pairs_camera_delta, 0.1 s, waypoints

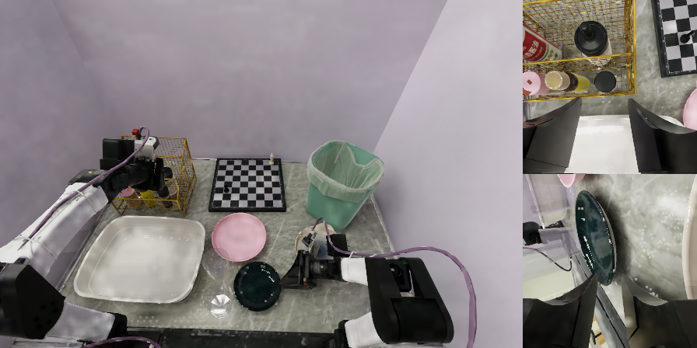R 78 343 745, -86 20 46, 49 56 67, 29. L -355 20 766, 2 -13 99, 99 16 0, 57. Camera 803, 2 -70 -71

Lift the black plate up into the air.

R: position x=-14 y=-2 z=+14 rotation rx=+4.1 ry=+1.8 rz=+0.5 grip=-1 | L: position x=+0 y=+0 z=+0 rotation rx=-0.1 ry=-0.1 rz=+0.3 grip=+1
